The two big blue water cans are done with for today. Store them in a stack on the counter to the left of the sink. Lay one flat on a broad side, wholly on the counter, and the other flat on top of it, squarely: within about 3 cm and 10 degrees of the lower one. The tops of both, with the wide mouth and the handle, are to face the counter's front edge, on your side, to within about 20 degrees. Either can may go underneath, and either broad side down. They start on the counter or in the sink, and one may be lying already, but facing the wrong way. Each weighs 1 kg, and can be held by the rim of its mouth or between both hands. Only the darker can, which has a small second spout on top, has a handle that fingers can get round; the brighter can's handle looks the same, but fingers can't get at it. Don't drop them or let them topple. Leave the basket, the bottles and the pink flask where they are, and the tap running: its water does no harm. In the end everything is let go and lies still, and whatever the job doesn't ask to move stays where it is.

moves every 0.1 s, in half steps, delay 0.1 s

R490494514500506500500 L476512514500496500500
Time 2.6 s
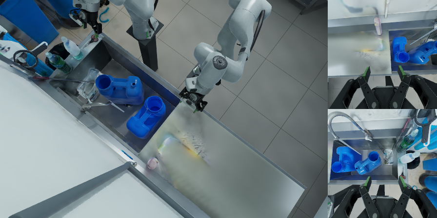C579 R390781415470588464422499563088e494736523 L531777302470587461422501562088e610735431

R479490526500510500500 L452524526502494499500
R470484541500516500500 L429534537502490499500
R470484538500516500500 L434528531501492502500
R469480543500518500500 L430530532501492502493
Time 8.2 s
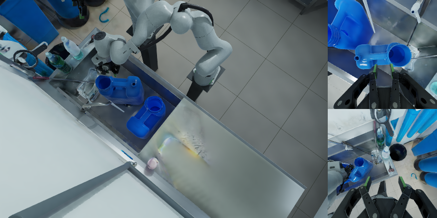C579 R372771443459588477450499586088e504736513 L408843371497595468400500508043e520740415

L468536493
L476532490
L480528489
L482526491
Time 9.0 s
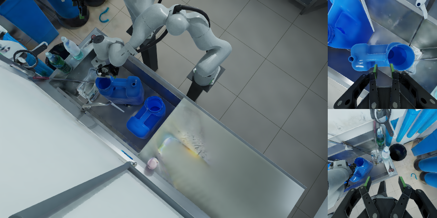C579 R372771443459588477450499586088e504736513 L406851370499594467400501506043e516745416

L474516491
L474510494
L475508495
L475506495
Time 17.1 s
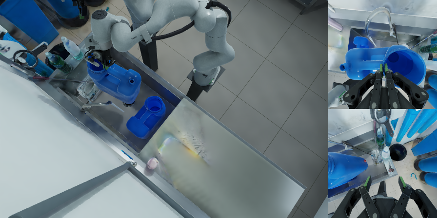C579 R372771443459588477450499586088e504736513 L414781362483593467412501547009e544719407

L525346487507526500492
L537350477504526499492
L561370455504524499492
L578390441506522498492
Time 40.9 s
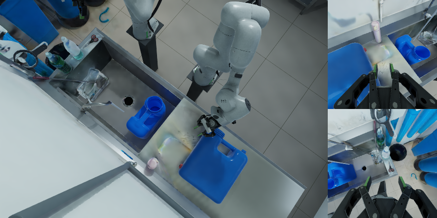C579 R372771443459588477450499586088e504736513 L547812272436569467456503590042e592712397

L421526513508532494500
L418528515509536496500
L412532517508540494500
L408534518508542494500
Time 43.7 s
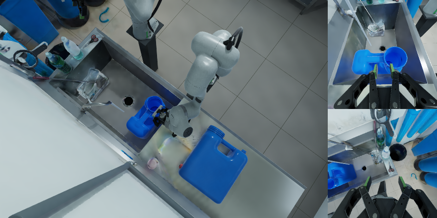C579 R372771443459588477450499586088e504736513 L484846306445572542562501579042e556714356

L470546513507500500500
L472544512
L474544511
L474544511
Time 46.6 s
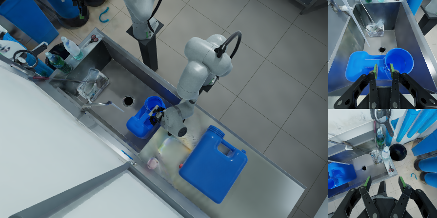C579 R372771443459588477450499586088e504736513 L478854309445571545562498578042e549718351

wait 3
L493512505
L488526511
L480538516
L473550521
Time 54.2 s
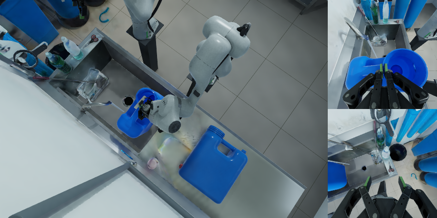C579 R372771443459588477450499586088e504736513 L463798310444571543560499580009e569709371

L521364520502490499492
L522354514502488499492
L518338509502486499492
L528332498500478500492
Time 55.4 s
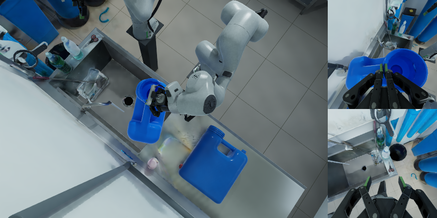C579 R372771443459588477450499586088e504736513 L481737301430570515520499598009e591710391

L566424437497452499492
L559436435497456499492
L538456449497466499492
L537462445496468501492
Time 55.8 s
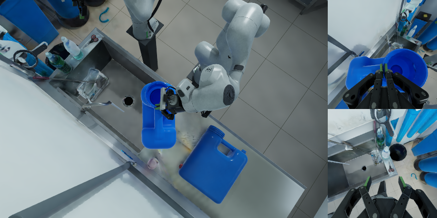C579 R372771443459588477450499586088e504736513 L492726293429571500499498600009e592711395

L541464440496466501492
L551462430496464501492
L544464440496470501492
L548468435496470501492
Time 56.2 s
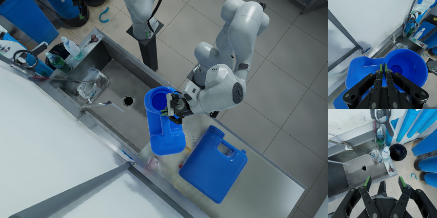C579 R372771443459588477450499586088e504736513 L498724286430571493487498599009e592711396

L550474429496470501492
L557478417496468501492
L544480426496474501492
L546482419496474501492
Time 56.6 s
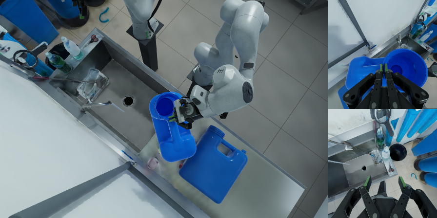C579 R372771443459588477450499586088e504736513 L506721279432571484476498597009e591711397

L546484412496472501492
L552486403496470501492
L541486415497474499492
L543486414497474499492
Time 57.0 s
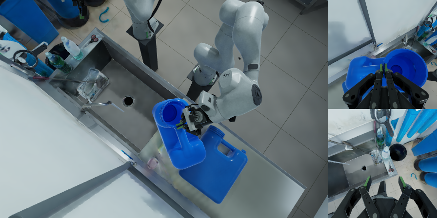C579 R372771443459588477450499586088e504736513 L516721270433571476465498594009e590711396

L545486410497474499492
L552484403497472499492
L543484414494476499492
L546484412496474498492e485492461
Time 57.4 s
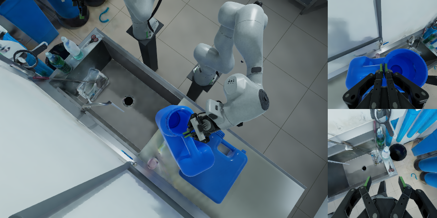C579 R372771443459588477450499586088e504736513 L523721261436571471456498590009e588710393

L549484410496472498492
L555482404496470498492
L541482418494476499492
L541482415494476499492
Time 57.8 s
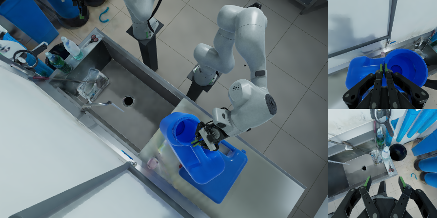C579 R372771443459588477450499586088e504736513 L532722251440571464447498585009e587709389

L543482412494476499492
L552482403496472501492
L544484416496476498492
L546484412496476498492
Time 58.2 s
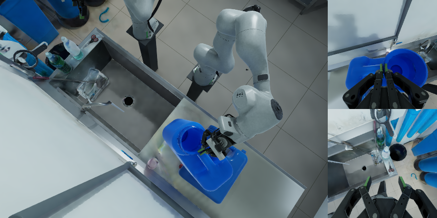C579 R372771443459588477450499586088e504736513 L539721242443571459440498580009e586709385

L547484406496476498492
L553482397494476499492
L543482412494480499492
L541484405494480499492
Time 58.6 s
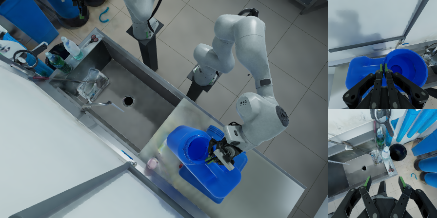C579 R372771443459588477450499586088e504736513 L546722233447572454433498574009e583709379

L541482401494480502492
L543482394494480502492
L534480406495484503492
L534482401494484502492
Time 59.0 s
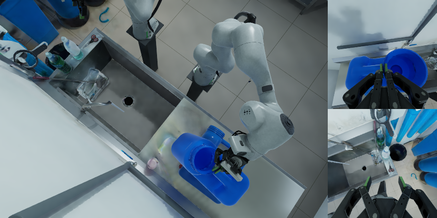C579 R372771443459588477450499586088e504736513 L553722223452572451428499569009e580709371

L536482397495486503492
L540484392495488503492
L534486408494490502492
L536488404494492499492
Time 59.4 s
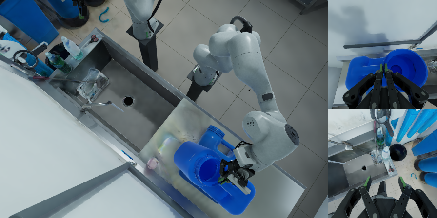C579 R372771443459588477450499586088e504736513 L559722212454572448424498565009e577711361

L538488401494492499492
L543486394496492501492
L538488408496492501492
L538492408494494499492
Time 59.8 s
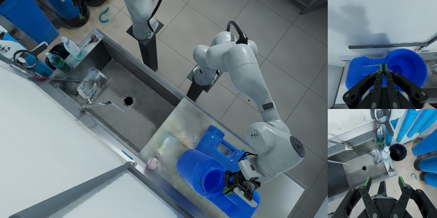C579 R372771443459588477450499586088e504736513 L564723202456572446422498562009e574714350

L536496414494494499492
L533494421493494500492
L533494428493496500492
L526492446494496502492
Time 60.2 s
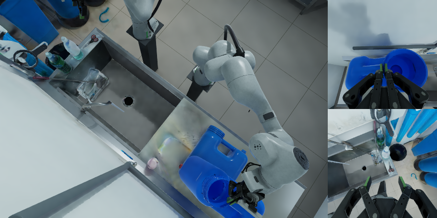C579 R372771443459588477450499586088e504736513 L567724192458572445420499560009e574720339

L524492454494496502492
L523492460495496503492
L524492461495496503492
L524492461495496503492
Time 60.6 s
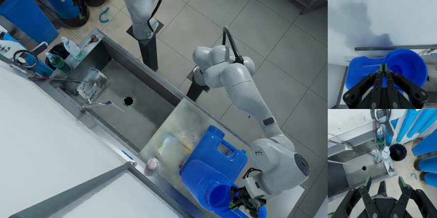C579 R372771443459588477450499586088e504736513 L569725188458573445420500560009e574724333

L524494461495496503492
L524494461493496505492
L524494461495496506492
L520492466495496506492
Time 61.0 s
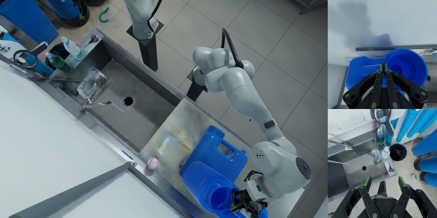C579 R372771443459588477450499586088e504736513 L570726185459573445420501561009e575727329

L519492472495496506492
L517490476495496506492
L515488480495496506492
L515486483496496508492
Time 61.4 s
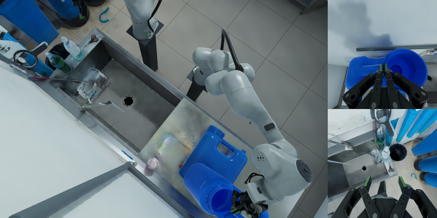C579 R372771443459588477450499586088e504736513 L571726184459573445421501561008e576729327

L516486484496496508492
L516490484496494505492
L512494489
L504498492
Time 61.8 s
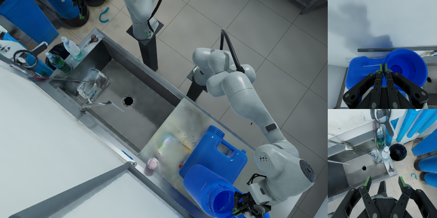C579 R372771443459588477450499586088e504736513 L573725182458571444420500560008e578730326

L497498495
L495498496
L498498497
hold
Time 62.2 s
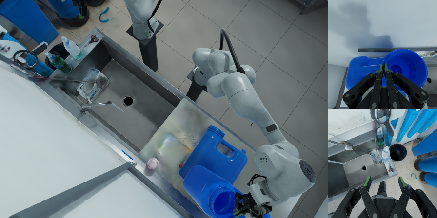C579 R372771443459588477450499586088e504736513 L573725182458571444419500559008e578730325

hold
hold
hold
hold
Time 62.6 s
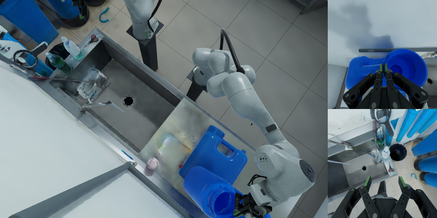C579 R372771443459588477450499586088e504736513 L573724181458571443419500559008e578730325

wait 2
L485510513500502500492
L470518523502504499492
L467530530
L471538539503506498492
L472536554503506498492
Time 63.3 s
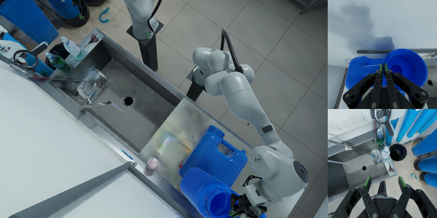C579 R372771443459588477450499586088e504736513 L568727180458570442419500559008e575729327

L470534565503506498492
L463530572503504498492
L454534578503506498492
L448538583506506498492
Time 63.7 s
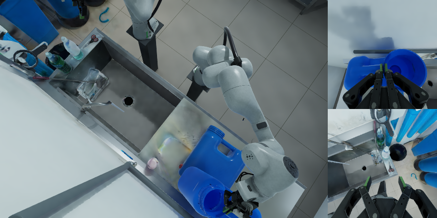C579 R372771443459588477450499586088e504736513 L563730183458569441419501559009e572723334

L443542583507506500492
L446544591507506500492
L448546597506506501492
L478538608505506504492
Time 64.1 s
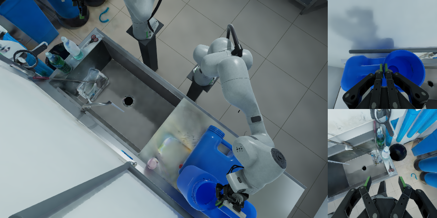C579 R372771443459588477450499586088e504736513 L556732189459569440419503559009e570717344

L506532620503506505492
L529526626502506506491
L542526631501508504491
L545530632499508503491
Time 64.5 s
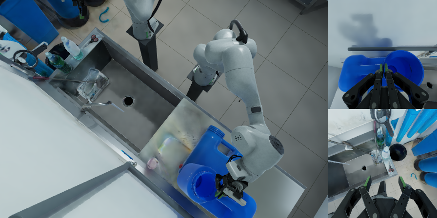C579 R372771443459588477450499586088e504736513 L557733197457566438418501558009e573712355

L540534628499510503491
L540540624498510501491
L541544622498510501491
L541548618498508501491
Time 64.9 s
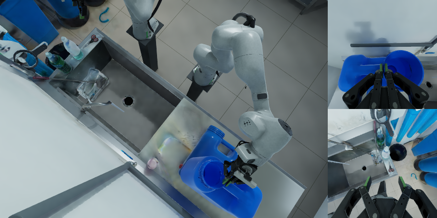C579 R372771443459588477450499586088e504736513 L567732211455561435418501558009e582709371

L543554618500508500491
L543560618500508500491
L543564614500508500491
L543570614500508500491
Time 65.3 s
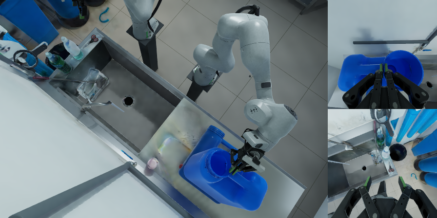C579 R372771443459588477450499586088e504736513 L575733223453556432418501557009e588709385

L542576612500510500491
L539580609500510500491
L540588606500508500491
L539596605498508501491
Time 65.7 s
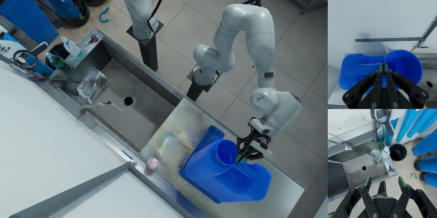C579 R372771443459588477450499586088e504736513 L583736235451551429418501557010e594712397

L534600601500508500491
L532608599500508500491
L533616596500508500491
L531618590500508500491
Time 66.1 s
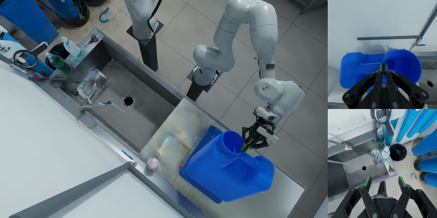C579 R372771443459588477450499586088e504736513 L591740246449546427418501558010e598717409

L529624587500508500491
L522626584500506500491
L515624582500506500491
L510622581500508500491
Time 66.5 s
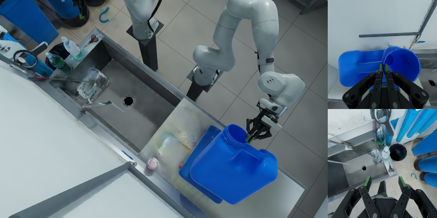C579 R372771443459588477450499586088e504736513 L600749256449541425418502557010e601723419

L507618580498508501491
L505608577497510502490
L501602575495510503490
L497596573493510505490
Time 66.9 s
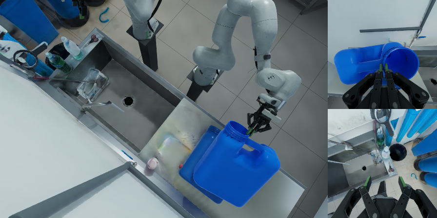C579 R372771443459588477450499586088e504736513 L608762265449539423417501556010e602728427

L491586572492510503491e512558560
L487584570491512504491e512560560
L484584567488512504491
L480580563488514504491
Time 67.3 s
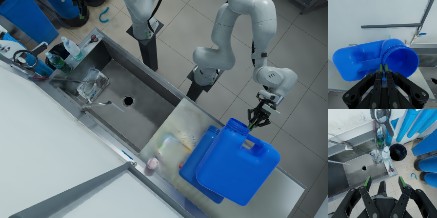C579 R372771443459588477450499586088e504736513 L614774272449535422416500555009e603732431

L470586552488514504491
L462588541487514502492
L455578529487514502492
L439566503487514502492
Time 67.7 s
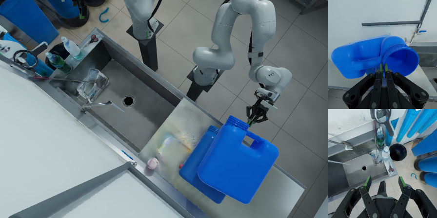C579 R372771443459588477450499586088e504736513 L619789279448529420416499554009e607738435

L424552478487514502492
L410538458487516502492
L403528448488516504492
L402520446486516505492
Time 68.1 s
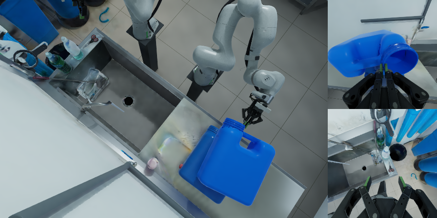C579 R372771443459588477450499586088e504736513 L616800277448528419416500554009e614741433

L406518449486514505492
L418504467485514503492
L428504477483512504492
L438502485483512507492
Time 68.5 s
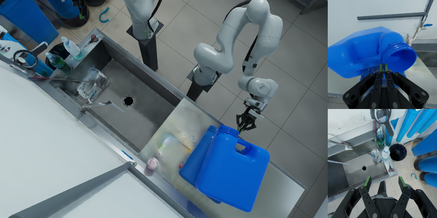C579 R372771443459588477450499586088e504736513 L610806269447528420416500555009e625744427

L440506488483512507492
L444498493483512507492
L447498493486512507492
L450498498486510507492e528538498
